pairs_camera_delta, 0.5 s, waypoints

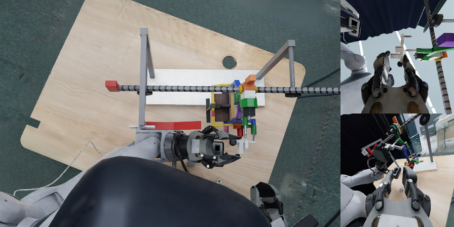R 215 181 814, -33 -94 5, 80 -25 54, 24. L 151 77 772, 85 -3 -52, 6 -99 15, 31. Camera 1092, 0 -16 -99

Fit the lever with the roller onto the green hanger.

R: grip=+1 | L: position x=+0 y=-7 z=-2 rotation rx=-1.4 ry=+1.3 rz=-0.2 grip=-31
